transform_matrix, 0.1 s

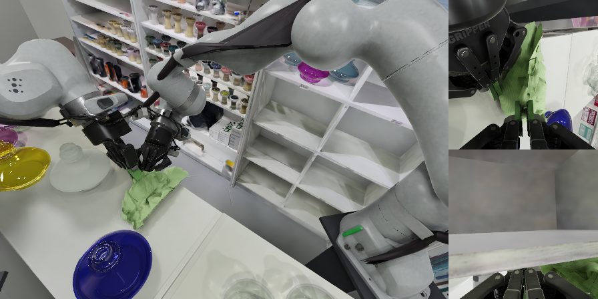R 269 115 14, -82 41 -40, -44 -90 0, 0. L 246 117 71, -47 -44 -77, -55 -54 64, 9. Camera -112 2 538, 65 -21 -72, -20 -97 10
right matrix: 0.361 -0.445 -0.820 0.269 -0.182 -0.896 0.406 0.115 -0.915 0.003 -0.404 0.014; gripper: 0.000
left matrix: 0.695 -0.549 -0.465 0.246 -0.719 -0.536 -0.443 0.117 -0.006 0.642 -0.767 0.071; gripper: 0.009

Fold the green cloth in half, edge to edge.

right matrix: 0.362 -0.445 -0.819 0.268 -0.191 -0.896 0.402 0.113 -0.913 0.011 -0.409 0.009
left matrix: 0.699 -0.548 -0.459 0.250 -0.715 -0.531 -0.455 0.113 0.005 0.646 -0.763 0.069; gripper: 0.000
